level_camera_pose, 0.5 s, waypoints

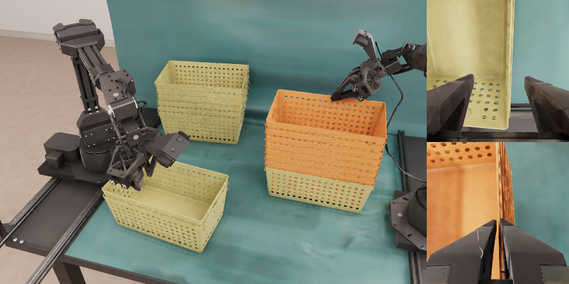R 304 541 907, -77 62 16, 32 16 93, 2. L -178 595 656, 4 99 10, -41 10 -91, 41. Camera 807, -2 60 80, 100 4 0
R576635477423562516532516593002 L456649414504599510459510409041

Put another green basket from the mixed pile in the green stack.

R576635477423562516532515593000 L457664414504600509460510409034
